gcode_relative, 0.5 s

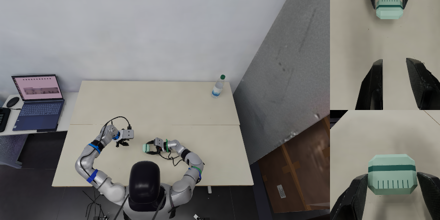R 292 26 56, 0 95 -31, 100 0 -2, 53. L 292 136 155, 0 -42 -91, -100 -1 1, 25. Camera -101 -49 1150, 52 -3 -85, -2 -100 2

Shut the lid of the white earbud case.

T1 G91 G1 X3.7 Y3.1 Z-23.8 A-15.9 B0.0 C-0.1 S12.5
T2 G91 G1 X0.1 Y0.7 Z0.1 A0.0 B0.0 C0.0 S24.4
